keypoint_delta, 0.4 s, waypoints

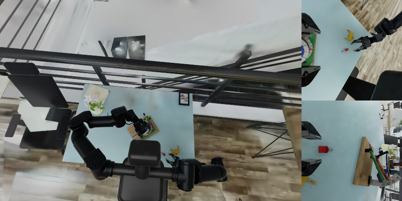R 186 1387 -1, -73 47 50, 57 1 82, 43. L -21 1116 181, 43 80 -41, -80 14 -58, 68. Camera 1427, 2 93 37, 100 -2 0

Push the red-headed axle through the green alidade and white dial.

R500500500502500504497500497 L500513512501509534443523478
